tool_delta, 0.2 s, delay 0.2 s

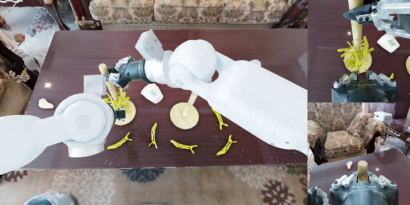R -156 410 305, -81 50 30, 34 0 94, 22. L -130 531 222, -3 91 42, 100 0 9, 22. Camera 707, 1 89 45, 100 -1 0

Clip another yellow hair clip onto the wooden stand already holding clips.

R500500500500500500487 L523496509501501500528
